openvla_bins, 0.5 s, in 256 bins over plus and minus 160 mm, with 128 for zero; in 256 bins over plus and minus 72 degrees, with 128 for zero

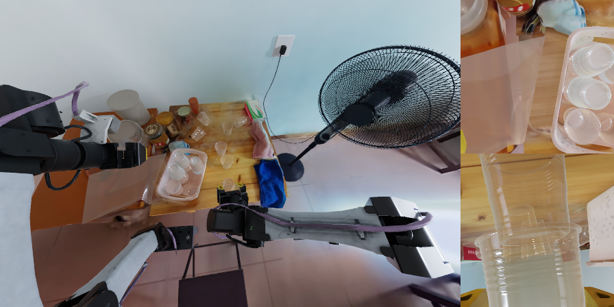R -5 135 529, -23 -41 88, -97 8 -22, 54. L -313 4 382, -5 0 100, 100 -4 5, 93. Camera 638, 3 -46 -89

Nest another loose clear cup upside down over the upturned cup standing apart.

127 133 138 128 129 127 133 128 128 128 128 128 128 254
